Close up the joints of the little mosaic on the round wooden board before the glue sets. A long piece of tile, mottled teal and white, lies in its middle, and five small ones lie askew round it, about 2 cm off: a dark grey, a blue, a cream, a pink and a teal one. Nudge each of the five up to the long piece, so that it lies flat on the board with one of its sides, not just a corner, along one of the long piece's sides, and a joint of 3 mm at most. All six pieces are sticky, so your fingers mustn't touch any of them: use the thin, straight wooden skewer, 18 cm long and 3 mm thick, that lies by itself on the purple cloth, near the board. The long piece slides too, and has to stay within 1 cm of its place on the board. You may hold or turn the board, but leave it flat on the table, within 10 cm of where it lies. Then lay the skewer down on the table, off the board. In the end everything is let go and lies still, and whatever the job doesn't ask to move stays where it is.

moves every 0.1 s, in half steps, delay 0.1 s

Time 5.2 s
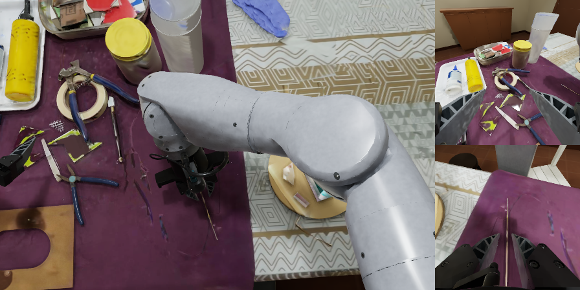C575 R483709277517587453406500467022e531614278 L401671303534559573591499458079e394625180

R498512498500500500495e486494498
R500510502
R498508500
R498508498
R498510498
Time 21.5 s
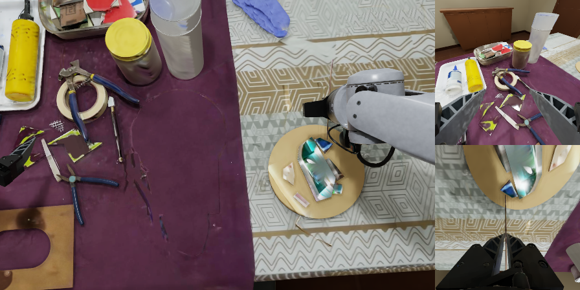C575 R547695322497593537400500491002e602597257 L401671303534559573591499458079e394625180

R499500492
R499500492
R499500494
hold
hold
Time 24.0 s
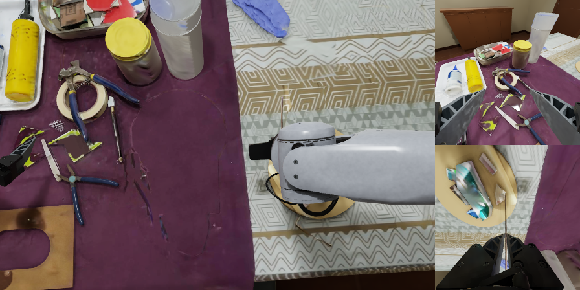C575 R522693303497593537400500492002e594602265 L401671303534559573591499458079e394625180

R496516500
R498510500
R504504500
R506500501
R510500499
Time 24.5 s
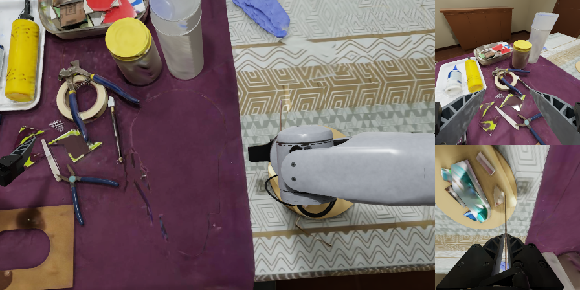C575 R523695302497593537400500492002e593603265 L401671303534559573591499458079e394625180

R512498499
R512498499
R512498501
R508498501
R508498501e509508491
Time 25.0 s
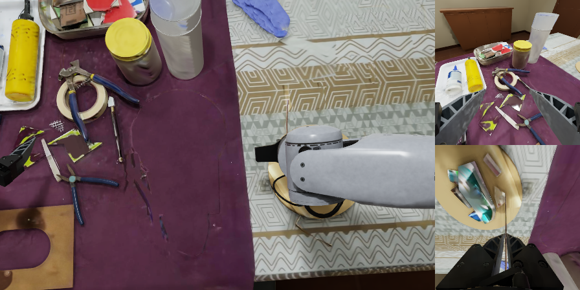C575 R526695302497593537400500492002e596603263 L401671303534559573591499458079e394625180

R508500501e509508491
R508500499
hold
hold
hold
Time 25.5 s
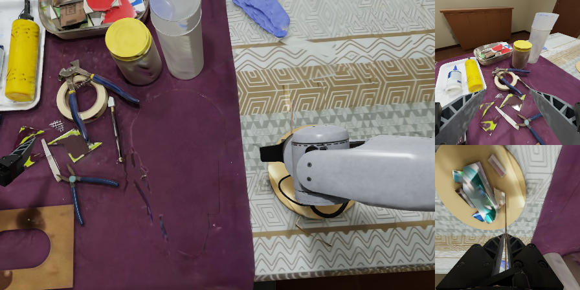C575 R528695302497593537400500492002e597603261 L401671303534559573591499458079e394625180

hold
R496490502
R494480499
R498480484
R503484470
R510492451
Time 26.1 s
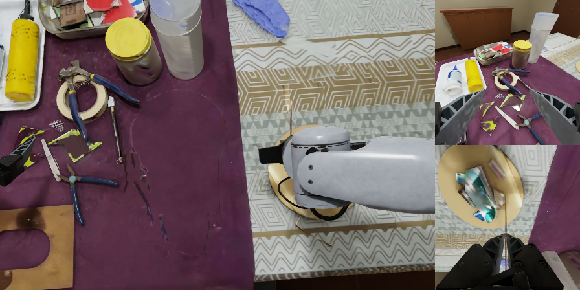C575 R527692300497593537400500491002e598602260 L401671303534559573591499458079e394625180

R513496439
R509502457
R505506470e510514487
R505508470
R503516474
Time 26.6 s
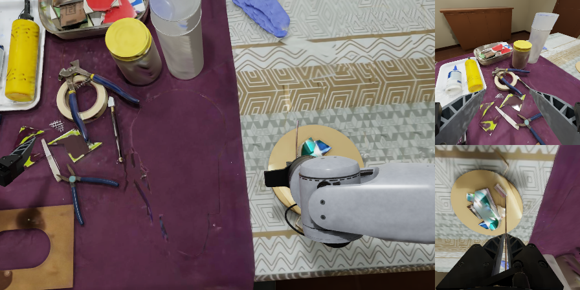C575 R529691290497593538400500491002e602603256 L401671303534559573591499458079e394625180

R503522490
R502518498
R500512500
R502506502
R505502507
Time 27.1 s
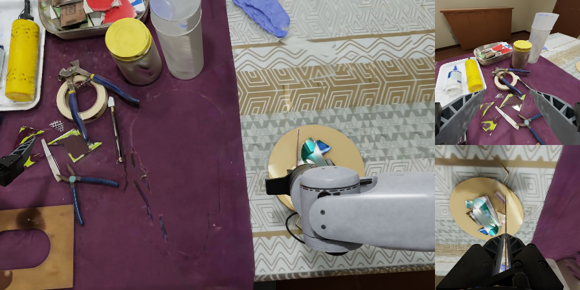C575 R529695288497593537400500491002e602605255 L401671303534559573591499458079e394625180

R511500509
R513500514
R513502514
R513502514
R509500507
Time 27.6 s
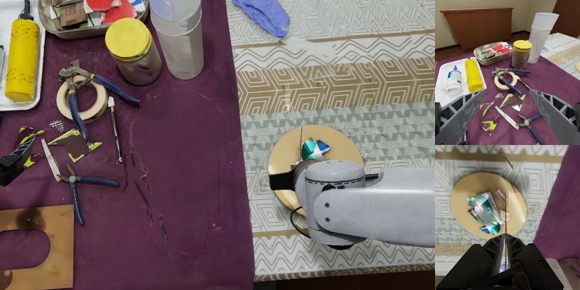C575 R531695290496593537400500491002e603604254 L401671303534559573591499458079e394625180

R507500507
R507500509
R507500509
R507500511
R507500511
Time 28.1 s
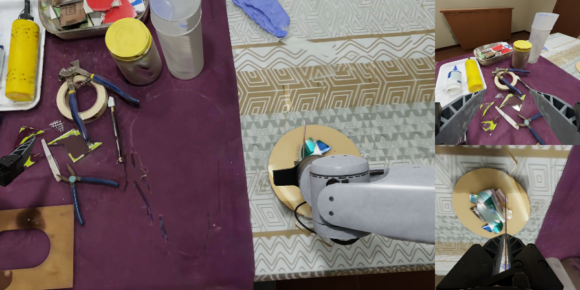C575 R533695292497593537400500491002e604603253 L401671303534559573591499458079e394625180

R507500513
R503500508
R502500504
hold
hold
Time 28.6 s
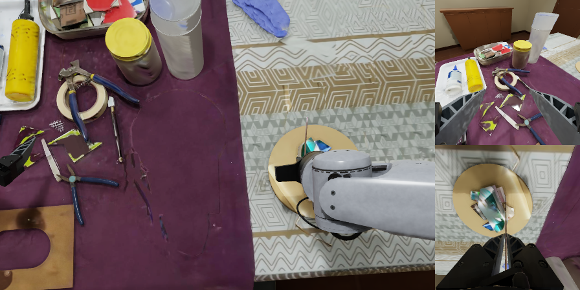C575 R534695294497593537400500491002e604603253 L401671303534559573591499458079e394625180

R498490498
R496478496
R479478492492498497498
R465484488486496496498
R435486486476492495498
R418488480466490494498
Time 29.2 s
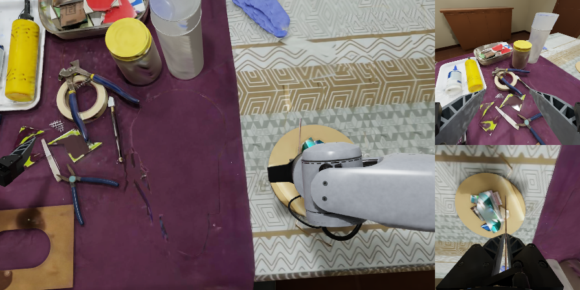C575 R529692290499596528400501491002e599602258 L401671303534559573591499458079e394625180

R395494482464484494498
R388502479461484491498
R384516474457484491498
R384526472457484491498
R391540471457486491498
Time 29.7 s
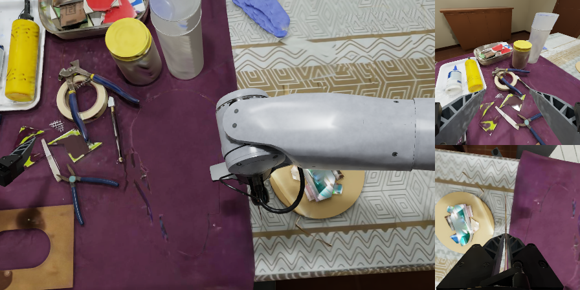C575 R505693283505599490402503479002e574605275 L401671303534559573591499458079e394625180

R393548471455486491498
R414556474461488491498e352530507
R434560480467490492498e364526492
R463552492481492492498
R475544493488494497500
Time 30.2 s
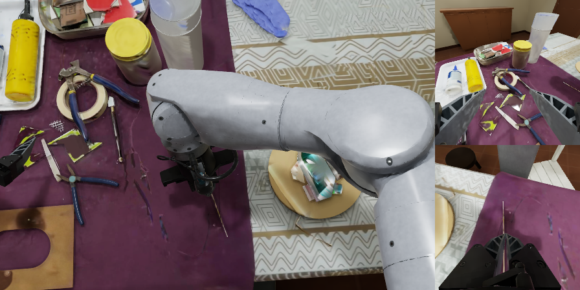C575 R485705278515589457405500468000e541614279 L401671303534559573591499458079e394625180

R487532490492496499500
R495526495e472496495
R498516496e480484502
R504508504
hold
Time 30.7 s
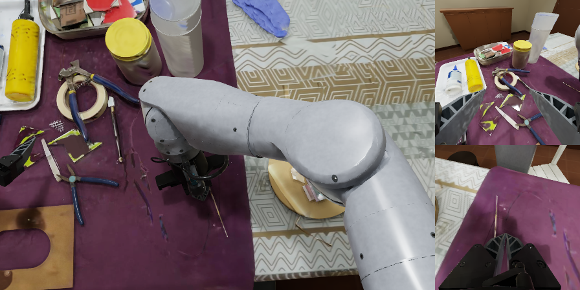C575 R483712277516587453406499466000e531616277 L401671303534559573591499458079e394625180

hold
hold
hold
R500500500500500500518
R500500500500500500518
R500500500500500500513
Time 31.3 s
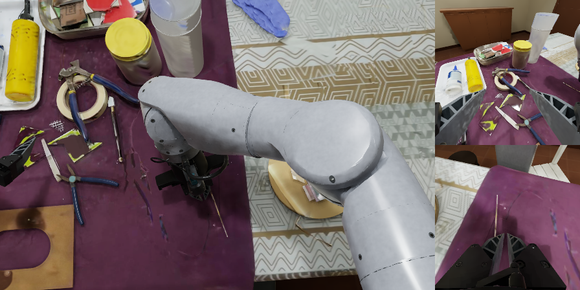C575 R483712277517587453406500466010e531616277 L401671303534559573591499458079e394625180

hold
hold
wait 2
R500474500500500500508
R500450500500500500508
R502418504502500500517
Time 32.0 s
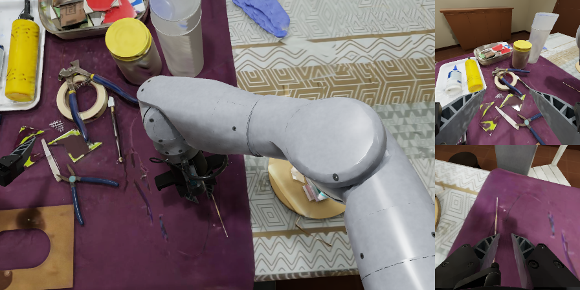C575 R483709276517587453406500466023e532614278 L401671303534559573591499458079e394625180

R503396506502500500513
R501432508502500500507e511436513
R501478508e497466506
R505498505
hold
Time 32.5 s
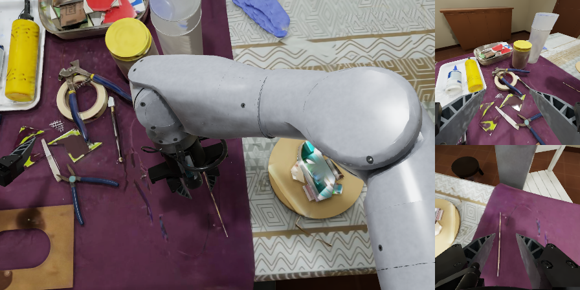C575 R483695277517587454406500466037e535603281 L401671303534559573591499458079e394625180

hold
hold
hold
hold
hold
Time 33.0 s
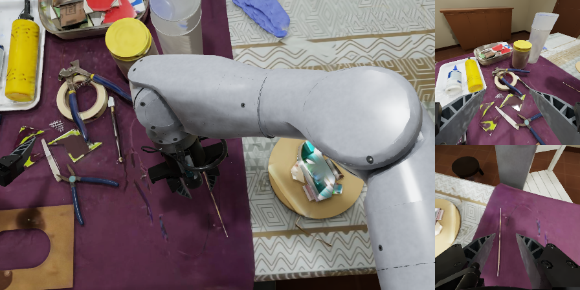C575 R483694277517587454406500466037e535602281 L401671303534559573591499458079e394625180

hold
hold
hold
hold
hold
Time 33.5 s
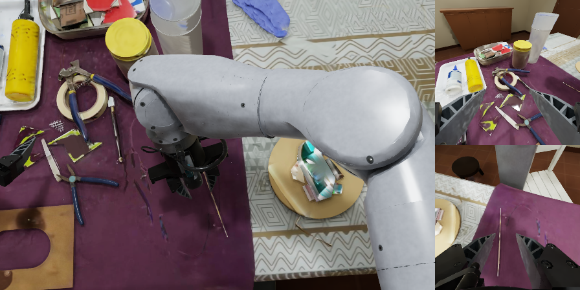C575 R483694277517587454406500466037e535602281 L401671303534559573591499458079e394625180

hold
hold
hold
hold
hold
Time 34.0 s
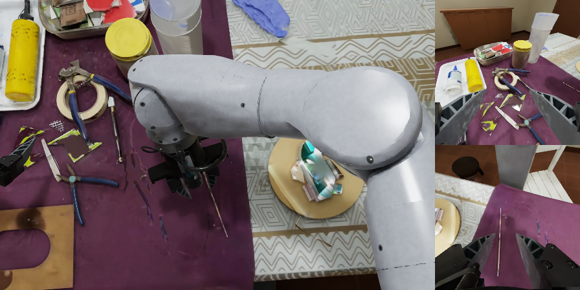C575 R483694277517587454406500466037e535602281 L401671303534559573591499458079e394625180

done
